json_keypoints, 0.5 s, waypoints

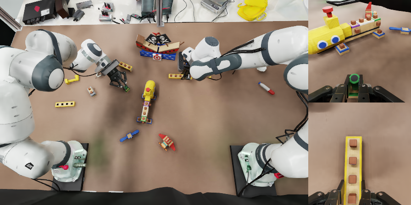R 509 -152 18, 0 26 -97, 100 -4 -1, 31. L 419 233 37, -59 -60 -54, -71 70 0, 18. Camera 10 0 946, 31 4 -95, 1 -100 -4
{"right": {"points": [509.7, -183.0, 134.2, 483.7, -151.2, 18.5, 535.1, -153.1, 17.9]}, "left": {"points": [490.4, 305.6, 101.2, 406.1, 246.5, 36.7, 432.9, 220.0, 36.9]}}

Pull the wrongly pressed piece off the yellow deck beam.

{"right": {"points": [468.3, -145.8, 270.4, 464.4, -117.4, 153.4, 483.4, -124.0, 152.9]}, "left": {"points": [496.0, 311.3, 109.6, 404.9, 258.3, 45.9, 444.4, 219.3, 46.1]}}
